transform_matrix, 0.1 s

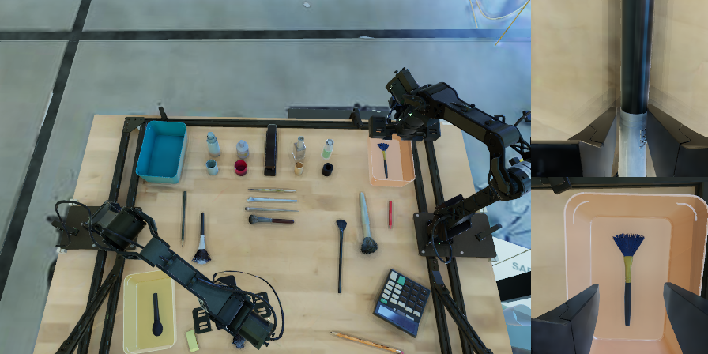R 258 -342 116, 16 -1 -99, -2 -100 0, 43. L -230 107 18, 0 0 -100, 24 -97 0, 18. Camera -297 22 1046, 41 1 -91, 2 -100 0
right matrix: 0.987 -0.022 0.161 0.258 -0.021 -1.000 -0.005 -0.342 0.161 0.002 -0.987 0.116; gripper: 0.043
left matrix: 0.970 0.245 -0.003 -0.230 0.245 -0.970 0.000 0.107 -0.002 -0.001 -1.000 0.018; gripper: 0.018

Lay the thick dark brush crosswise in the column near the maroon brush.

right matrix: 0.987 -0.022 0.161 0.258 -0.021 -1.000 -0.005 -0.342 0.161 0.001 -0.987 0.116
left matrix: 0.970 0.244 -0.002 -0.230 0.244 -0.970 0.000 0.107 -0.002 -0.001 -1.000 0.046; gripper: 0.000
